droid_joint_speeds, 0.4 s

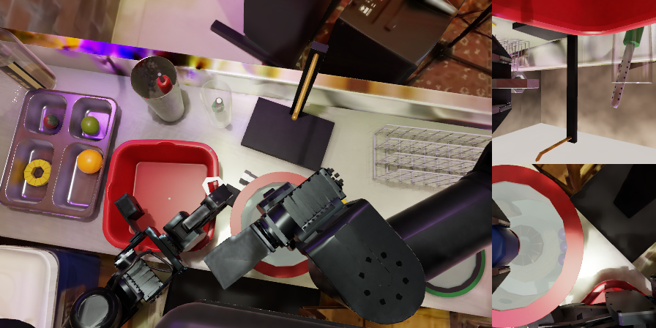R joints -78 -27 101 -148 22 76 91, 235 -28 195, -1 -1 -100, 69 72 -1, 40. L joints 48 15 -4 -125 91 24 -18, 269 80 138, 80 -60 2, -1 2 100, 42. Camera 183 25 802, 22 4 -97, 17 -99 0

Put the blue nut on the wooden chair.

[-0.02, -0.24, -0.10, 0.07, -0.16, -1.09, -0.10, 0.69, 0.00, 0.00, 0.00, 0.00, 0.00, 0.00, 0.00, 1.00]
